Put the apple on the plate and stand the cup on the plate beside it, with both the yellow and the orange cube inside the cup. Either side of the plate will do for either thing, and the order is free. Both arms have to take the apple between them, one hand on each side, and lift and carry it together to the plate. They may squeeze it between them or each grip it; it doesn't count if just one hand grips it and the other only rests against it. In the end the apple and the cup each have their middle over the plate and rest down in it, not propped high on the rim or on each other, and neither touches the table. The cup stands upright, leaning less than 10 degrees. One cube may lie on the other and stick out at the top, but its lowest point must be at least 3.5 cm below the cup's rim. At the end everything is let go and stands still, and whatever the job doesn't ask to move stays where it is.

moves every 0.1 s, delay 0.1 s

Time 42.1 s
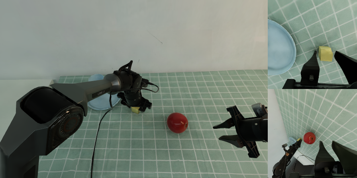C548 R563619309460585535531548418030 L496638346509598516591499458056

L500504502500501501495
L499501502500501501495
L499500502500501501492
L500498502501501500492
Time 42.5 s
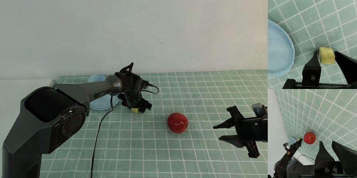C548 R563619309460585535531548418030 L496640346508598515591499458051

L500497502501501500492
L500497502501501500492
L500497502501500500492
L500497502501500500492
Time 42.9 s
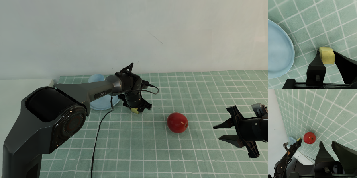C548 R563619309460585535531548418030 L496641346508598515590499457039

L500497502501500500492
L500498501500500500492
L500498501500500500492
L500499500500500500492
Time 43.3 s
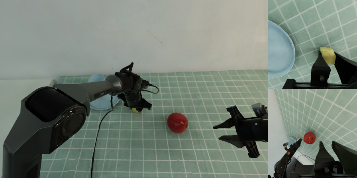C548 R563619309460585535531548418030 L496640347508598516590499457029

L499500499500500500492
L499500499500500500495
L498484500500500500506
L496468501
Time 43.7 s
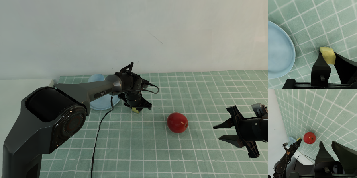C548 R563619309460585535531548418030 L497640347508598516590499457028

L484452513501497500500
L472442524501496499500
L455447537502493499500
L444456543502492498500
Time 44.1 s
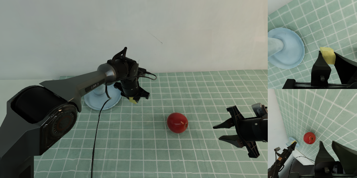C548 R563619309460585535531548418030 L492625352508598519591500459028

L437468543503491498500
L434476543503491498500
L434486538503492499500
L435494535502493499500
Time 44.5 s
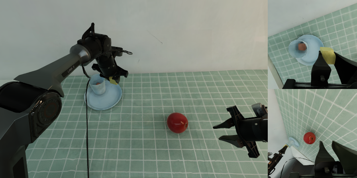C548 R563619309460585535531548418030 L471613368507596526595501469028

L447505525501494499500
L459511518500495499500
L478510510
L494507506
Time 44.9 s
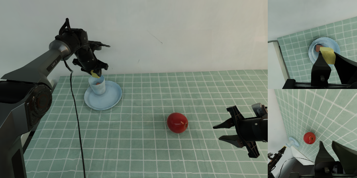C548 R563619309460585535531548418030 L452613376505596527597502477028

L502503504
L504502503
L503502502
L503502502
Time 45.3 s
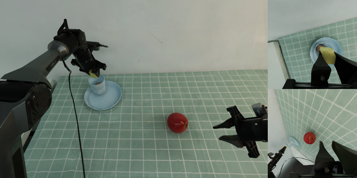C548 R563619309460585535531548418030 L450614376505596527597502477028

L503502502
L502502502
hold
hold
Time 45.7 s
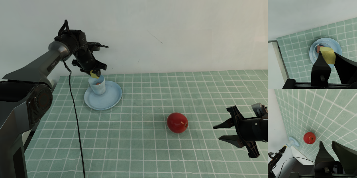C548 R563619309460585535531548418030 L451614377506596527597500477028

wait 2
L500509500499501501500
L500519500497501501500
L500526500496500501500
L500530498494500501500
L500526498495500501500
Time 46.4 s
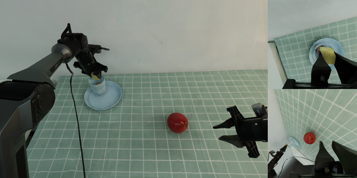C548 R563619309460585535531548418030 L451619378506596526597500477028

L500522497495500501500
L500515498497500501500
L500511499
L500506499499500501514
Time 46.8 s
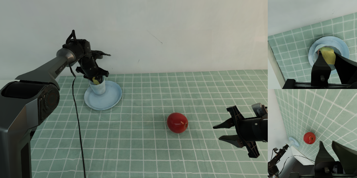C548 R563619309460585535531548418030 L451626377505598521597500477028

L500503499499500501511
L500502498499500501505
L500502498
L500502498
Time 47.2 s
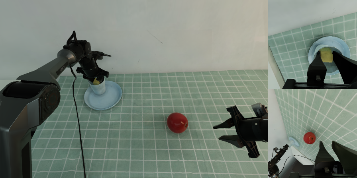C548 R563619309460585535531548418030 L451626377505598521597500477039

L500502498
L500502498
L500501498
L499501499
L499501499
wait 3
R498502504495504504500 L499487495
R496504509491508509500 L498473492
R493508516484514515500 L503464490502497498500
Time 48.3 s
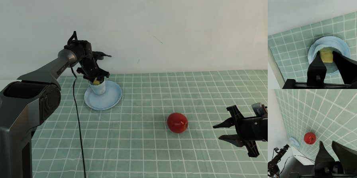C548 R563619310459585534529547417030 L451626377505598520597500477039

R491511519480518520500 L509458490504494496500
R489515522478520522500 L526460482505484491492
R488517523477520522500 L541465472503476486492
R487519521481516518500 L555472461501467479495
